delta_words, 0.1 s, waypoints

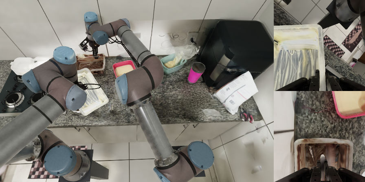R -292 812 789, -13 99 -1, 11 0 -99, 10. L -343 709 397, -26 97 -4, -73 -22 -65, 13. Camera 932, 0 85 52, 100 0 0

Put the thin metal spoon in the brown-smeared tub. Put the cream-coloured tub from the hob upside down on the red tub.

R left 7 up 1 tipaway 0 close 10 L right 16 near 3 tipaway 1 cw 1 tipleft 1 close 13
